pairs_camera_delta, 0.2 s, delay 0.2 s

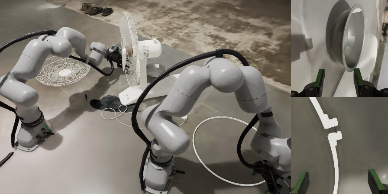R 586 442 984, -1 73 68, 30 65 -70, 90. L -130 -272 1619, 88 40 26, 47 -62 -63, 49. Camera 1008, 0 -73 -68

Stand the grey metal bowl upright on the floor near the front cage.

R: position x=+0 y=+0 z=+0 rotation rx=+0.0 ry=+0.1 rz=+0.0 grip=+1 | L: position x=+58 y=+21 z=+17 rotation rx=-0.1 ry=+0.6 rz=+0.9 grip=+1
